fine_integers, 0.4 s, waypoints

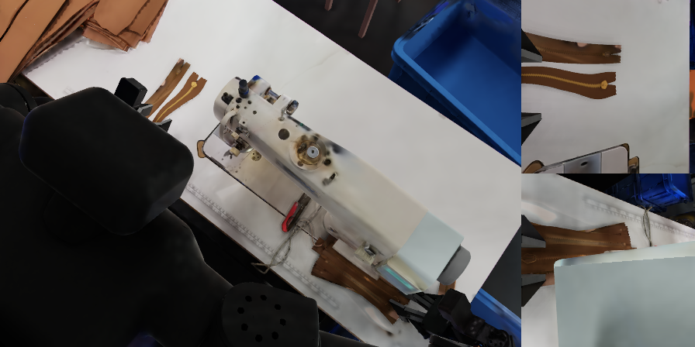R 243 -436 23, -5 76 -64, 100 -2 -10, 26. L 232 221 46, 68 0 -73, 0 -100 -1, 50. Camera 49 -217 1093, 21 16 -97, 62 -79 0
24347,-43598,2336,-17311,-16275,-7015,2633,23243,22123,4632,-29207,56,-11432,4970

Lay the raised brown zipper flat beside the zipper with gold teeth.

20036,-41380,4239,-17245,-16844,-8439,1380,22356,19506,5602,-30070,5642,-12120,4948
